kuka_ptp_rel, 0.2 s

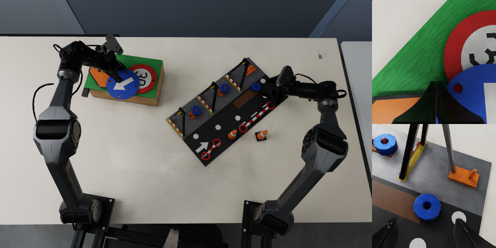R joints -21 136 -100 51 62 -110, 506 -341 51, 35 65 -67, 88 -48 -1, 58. L joints 10 131 -112 -30 64 69, 529 238 123, 31 -43 -85, -82 -57 -1, 0. Camera 43 -14 970, 30 0 -95, 4 -100 1

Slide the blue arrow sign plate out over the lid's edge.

R: PTP_REL {A1 0.02, A2 0.06, A3 -0.11, A4 0.00, A5 -0.01, A6 -0.07}
R: GRIP(58.1)
L: PTP_REL {A1 0.06, A2 0.05, A3 -0.23, A4 0.21, A5 0.17, A6 -0.14}
